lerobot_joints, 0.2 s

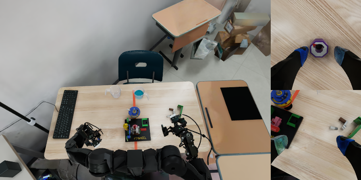R joints -34 45 17 115 46 17 -37, 258 -223 197, 67 31 -67, 41 -91 -1, 91. L joints -34 -51 72 53 73 -28 -54, 189 293 15, -20 -16 -97, -63 78 1, 47. Camera -87 -10 1242, 50 0 -87, -3 -100 -2
{"right_j1.pos": -33.6, "right_j2.pos": 45.4, "right_j3.pos": 17.5, "right_j4.pos": 115.4, "right_j5.pos": 46.2, "right_j6.pos": 17.1, "right_j7.pos": -36.7, "right_grip.pos": 99, "left_j1.pos": -34.1, "left_j2.pos": -51.5, "left_j3.pos": 72.0, "left_j4.pos": 53.0, "left_j5.pos": 72.6, "left_j6.pos": -27.7, "left_j7.pos": -54.5, "left_grip.pos": 52}

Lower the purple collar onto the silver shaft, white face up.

{"right_j1.pos": -33.6, "right_j2.pos": 45.4, "right_j3.pos": 17.5, "right_j4.pos": 115.4, "right_j5.pos": 46.2, "right_j6.pos": 17.1, "right_j7.pos": -36.7, "right_grip.pos": 100, "left_j1.pos": -34.1, "left_j2.pos": -51.5, "left_j3.pos": 72.0, "left_j4.pos": 52.9, "left_j5.pos": 72.6, "left_j6.pos": -27.7, "left_j7.pos": -54.5, "left_grip.pos": 20}
